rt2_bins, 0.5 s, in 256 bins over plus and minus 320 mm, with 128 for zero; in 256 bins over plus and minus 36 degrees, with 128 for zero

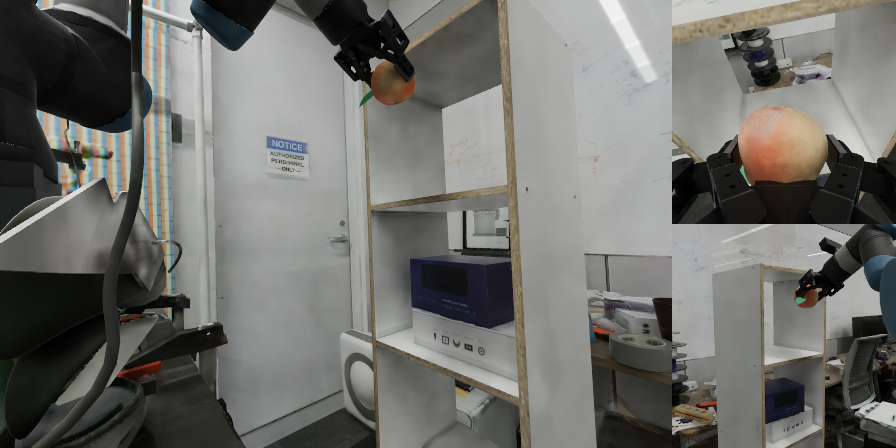R 525 -122 210, 84 0 -54, -10 -98 -15, 67. Camera 146 -461 -56, 58 81 3, 81 -58 -4

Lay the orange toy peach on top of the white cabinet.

0 135 128 177 128 128 128 174
